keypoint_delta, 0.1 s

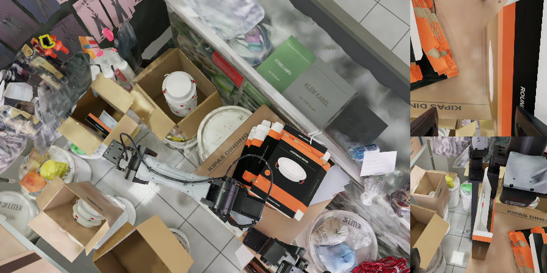R 175 904 -181, -75 46 48, 50 -7 86, 98. L 77 1003 -34, 13 98 -12, -67 0 -75, 63. Camera 1219, 0 98 17, 100 0 0

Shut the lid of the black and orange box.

R500500500498501496502500504 L499506487496501500500500509
